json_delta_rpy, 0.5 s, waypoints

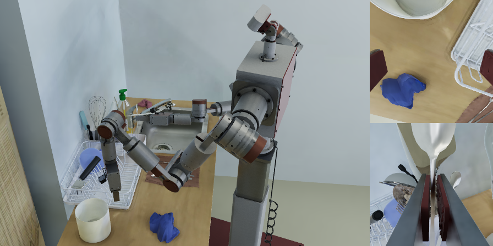R 601 -58 207, 97 25 -6, 20 -88 -43, 5. L 473 409 179, 0 -2 -100, 63 -78 1, 84. Camera -249 1455 1355, 31 -77 -56, -93 -37 0

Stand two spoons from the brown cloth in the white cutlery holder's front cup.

{"right": {"position": {"x": -8.2, "y": 4.5, "z": -56.6}, "rotation": {"roll": -0.5, "pitch": 0.1, "yaw": 0.9}, "grip": 0.00}}
